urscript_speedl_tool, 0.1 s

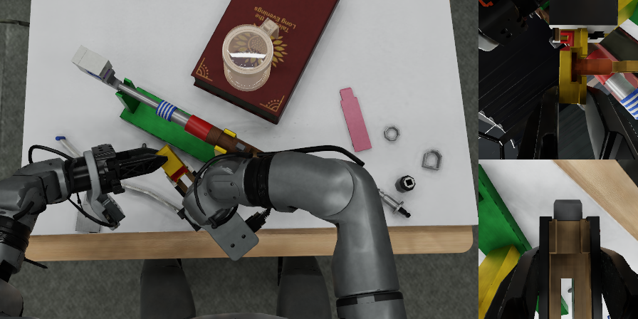R -48 862 83, -2 100 5, -75 2 -66, 40. L -120 790 149, 92 28 27, -38 79 48, 18. Camera 952, 0 98 18, 100 0 0

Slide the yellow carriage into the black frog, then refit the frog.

speedl(in_tool([0.000, 0.000, 0.000, 0.00, 0.00, 0.00]), a=5) # right
rq_move(255) # right
speedl(in_tool([0.000, 0.000, 0.000, 0.00, 0.00, 0.00]), a=5) # left
rq_move(255) # left
